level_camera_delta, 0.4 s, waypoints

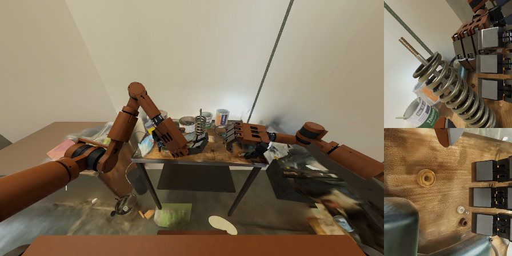R 270 489 428, 5 100 2, 45 0 -89, 45, tips -134 -53 131, -145 -104 130, -122 -132 128, -101 -158 116. L -20 352 448, 46 0 89, 89 0 -46, 60, tips -135 57 130, -153 124 129, -129 152 128, -102 175 117. Base. Head 0 36. Camera 547, 0 59 81, 100 0 0

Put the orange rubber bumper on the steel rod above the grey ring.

R530508522499477500499t500500500i500500500m500500500r500500500 L500500500500500500499t500501500m500500500 B500500501
